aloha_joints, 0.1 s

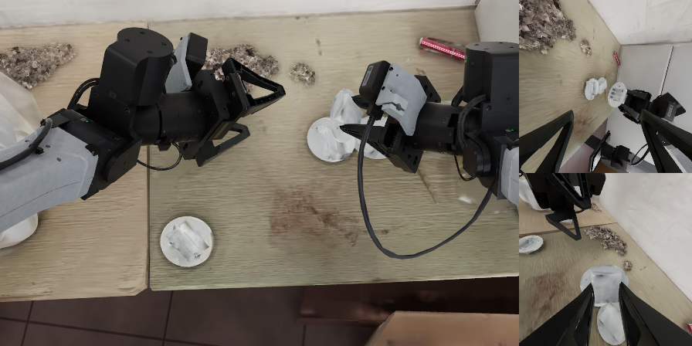R joints 5 94 47 -1 -47 -49, 363 -145 95, 39 76 -51, 92 -37 15, 36. L joints -30 104 58 11 34 -68, 359 -18 113, 30 -83 -48, 15 -45 88, 91. Camera -1 -12 839, 36 -1 -93, 0 -100 1
[-0.528, 1.813, 1.009, 0.187, 0.594, -1.182, 0.93, 0.090, 1.649, 0.818, -0.018, -0.814, -0.861, 0.37]

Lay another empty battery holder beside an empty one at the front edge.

[-0.491, 2.035, 0.982, 0.845, 0.929, -1.441, 0.93, 0.101, 1.683, 0.627, 0.647, -0.934, -0.516, 0.24]
